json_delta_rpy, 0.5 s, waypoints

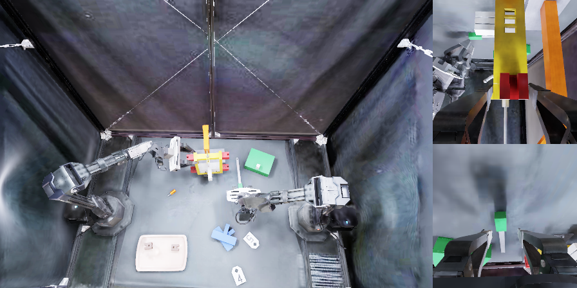R 125 -139 47, 48 8 -88, -7 100 5, 39. L 217 76 198, 7 -77 -64, 100 9 0, 42. Camera -241 -32 1236, 45 1 -89, 2 -100 0

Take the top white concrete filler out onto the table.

{"right": {"position": {"x": 1.2, "y": 50.5, "z": 26.2}, "rotation": {"roll": 28.9, "pitch": 25.6, "yaw": -11.6}, "grip": 0.67}, "left": {"position": {"x": 0.1, "y": 0.1, "z": 0.0}, "grip": 0.01}}
